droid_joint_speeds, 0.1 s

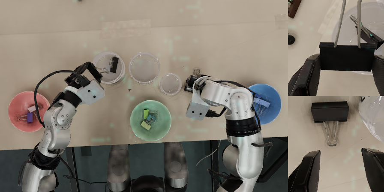R joints -89 -45 56 49 -25 -61 76, 358 -159 85, 15 -2 -99, 31 95 3, 42. L joints -50 59 -28 -3 -13 34 -33, 400 147 97, 70 -39 -60, -72 -46 -52, 50. Camera 338 -4 722, -2 1 -100, -3 -100 -1

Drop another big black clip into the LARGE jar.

[0.02, 0.13, 0.04, 0.21, -0.29, -0.05, -0.33, 0.48, 0.35, -0.58, 0.27, -0.06, -0.10, 0.00, 0.78, 0.91]
